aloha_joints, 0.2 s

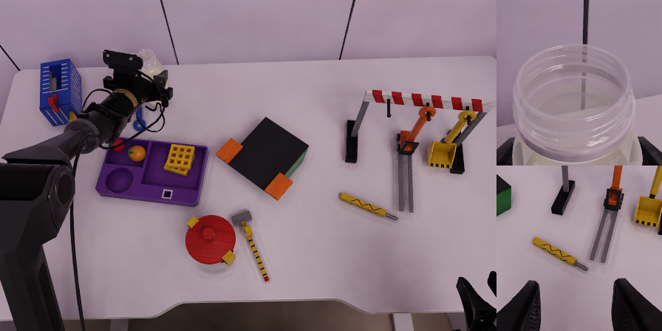R joints 1 0 -29 4 64 -6, 99 -284 261, 86 12 -50, 12 -99 -2, 35. L joints -3 128 -80 27 -19 -22, 592 233 98, 86 -22 -46, -25 -97 0, 53. Camera -6 7 850, 44 2 -90, -1 -100 -3
[-0.058, 2.231, -1.399, 0.479, -0.334, -0.388, 0.53, 0.023, -0.003, -0.513, 0.072, 1.124, -0.097, 0.35]

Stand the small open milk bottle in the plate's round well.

[-0.032, 2.072, -1.226, 0.571, -0.394, -0.440, 0.43, 0.023, -0.003, -0.513, 0.072, 1.124, -0.097, 0.36]
